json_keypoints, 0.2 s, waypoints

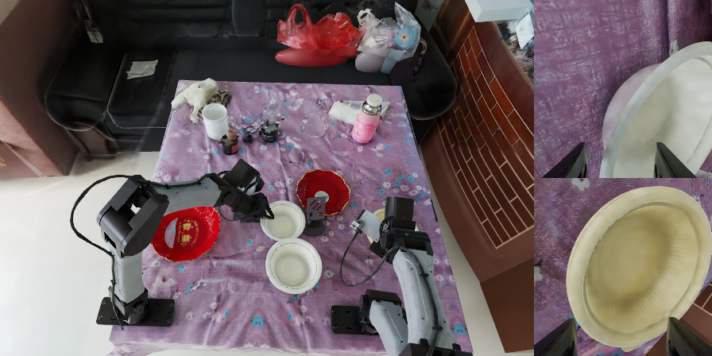R 196 -368 104, 39 -26 -88, 71 -52 47, 55. L 281 -23 44, 1 -58 -82, -2 -82 58, 42. Camera -155 -43 948, 54 2 -84, 4 -100 0
{"right": {"points": [149.5, -337.7, 210.4, 169.8, -348.7, 86.8, 223.1, -388.0, 121.8]}, "left": {"points": [280.4, 46.7, 141.4, 281.0, -48.2, 61.6, 281.9, 2.8, 25.5]}}

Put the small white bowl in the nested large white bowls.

{"right": {"points": [158.5, -336.0, 227.1, 182.0, -342.0, 103.6, 234.2, -384.1, 138.8]}, "left": {"points": [274.6, 45.5, 130.0, 274.5, -46.6, 47.2, 273.7, 4.6, 13.1]}}
